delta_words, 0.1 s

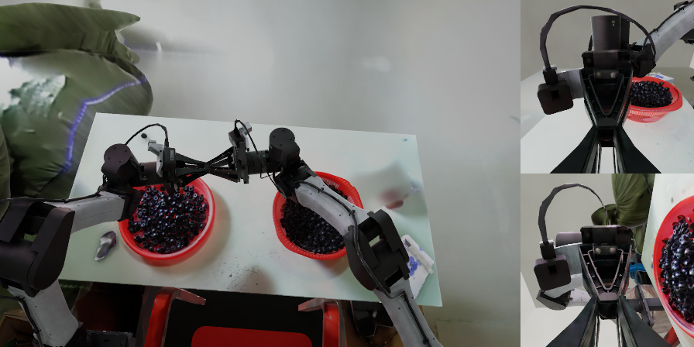R -111 729 364, -99 1 -11, 2 100 -3, 18. L -130 729 362, 99 1 13, 13 -1 -99, 14. Camera 909, 1 90 43, 100 -1 0

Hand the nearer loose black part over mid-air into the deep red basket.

R down 1 away 1 tipaway 0 close 10 L right 1 near 1 tipaway 0 open 30
